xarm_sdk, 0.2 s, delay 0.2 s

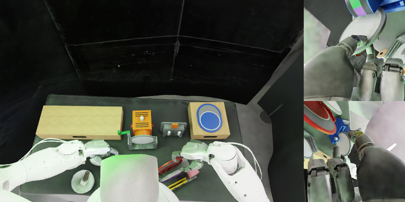R 262 -176 251, -25 33 -91, -79 -61 -1, 32, tips -49 -74 198, -46 -115 198, -26 -78 97, -6 -80 91, 13 -87 80. L 286 121 157, -32 -56 -76, 86 -51 1, 4, tips -39 89 189, -40 100 189, -25 78 97, -4 81 92, 15 85 82. Camera 48 -43 1220, 48 0 -88, 4 -100 2
right.set_servo_cartesian([262.5, -176.1, 251.0, -179.6, 24.4, -52.1])
right.set_gripper_position(283)
right.move_thumb(-48.5, -74.5, 198.4)
right.move_index(-46.1, -114.5, 197.9)
right.move_middle(-25.6, -77.5, 96.6)
right.move_ring(-5.6, -80.4, 90.5)
right.move_little(12.9, -86.5, 80.4)
left.set_servo_cartesian([285.6, 120.6, 156.9, 179.5, 40.4, 59.2])
left.set_gripper_position(36)
left.move_thumb(-39.4, 89.2, 189.2)
left.move_index(-40.2, 100.4, 189.0)
left.move_middle(-24.7, 78.4, 97.3)
left.move_ring(-3.8, 80.6, 92.5)
left.move_little(14.8, 85.5, 81.8)

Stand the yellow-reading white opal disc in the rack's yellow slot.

right.set_servo_cartesian([262.5, -176.2, 251.0, -179.7, 24.3, -52.1])
right.set_gripper_position(296)
right.move_thumb(-48.4, -75.1, 198.2)
right.move_index(-45.8, -113.8, 197.7)
left.set_servo_cartesian([286.5, 121.0, 176.2, 179.4, 40.4, 59.4])
left.set_gripper_position(0)
left.move_index(-40.1, 100.3, 188.9)
